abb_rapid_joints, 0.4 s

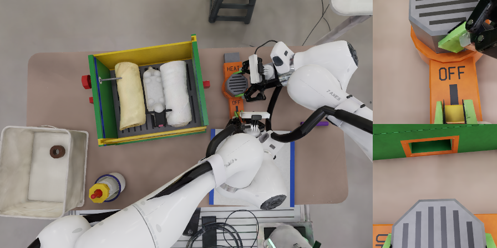R joints -35 37 50 -104 21 132 -99, 630 -179 56, -5 69 -72, 100 6 -1, 75. L joints -39 41 -25 -85 73 123 -103, 525 -186 50, 70 7 -71, 8 -100 -1, 18. Camera 451 -5 845, 6 1 -100, -2 -100 -1
T_ROB_R: MoveAbsJ [-35.5,36.6,49.7,-104.4,20.9,131.7,-98.6], vmax, fine, tool0;
T_ROB_R: g_MoveTo 74.9;
T_ROB_L: MoveAbsJ [-38.7,41.2,-25.0,-84.6,72.9,122.8,-102.8], vmax, fine, tool0;
T_ROB_L: g_MoveTo 18.4;

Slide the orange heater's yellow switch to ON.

T_ROB_R: MoveAbsJ [-35.7,36.6,49.7,-105.3,21.3,133.1,-99.1], vmax, fine, tool0;
T_ROB_R: g_MoveTo 86.8;
T_ROB_L: MoveAbsJ [-38.8,40.8,-25.2,-85.6,73.2,123.1,-103.2], vmax, fine, tool0;
T_ROB_L: g_MoveTo 49.8;
